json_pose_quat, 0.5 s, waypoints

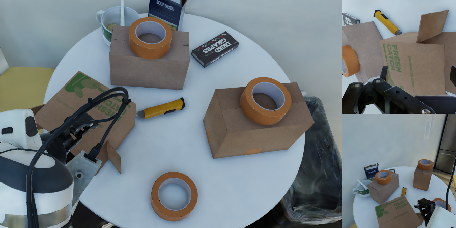R 475 266 169, 58 -42 -70, -48 52 -71, 87. Camera 152 183 824, 50 -14 -85, -7 -99 12
{"arm": {"position": [0.475, 0.266, 0.169], "rotation": [0.200, -0.359, 0.849, -0.333], "gripper": 0.087}}

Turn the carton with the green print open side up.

{"arm": {"position": [0.490, 0.307, 0.150], "rotation": [0.202, -0.396, 0.815, -0.373], "gripper": 0.088}}
